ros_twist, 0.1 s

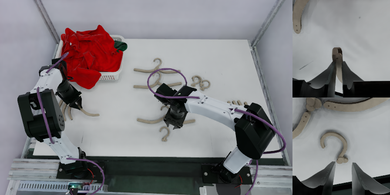R 193 -79 71, 17 -5 -98, -45 -89 -3, 25. L 279 357 63, 1 -1 -100, 75 -67 1, 11. Camera -156 15 947, 48 2 -87, 3 -100 -1

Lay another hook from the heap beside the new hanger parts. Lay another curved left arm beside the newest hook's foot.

right_twist: {linear: {x: 0.048, y: -0.135, z: -0.008}, angular: {x: 0.00, y: 0.07, z: 0.25}}
right_gripper: {position: 0.024}
left_twist: {linear: {x: -0.070, y: -0.131, z: -0.007}, angular: {x: 0.00, y: 0.04, z: 0.13}}
left_gripper: {position: 0.000}
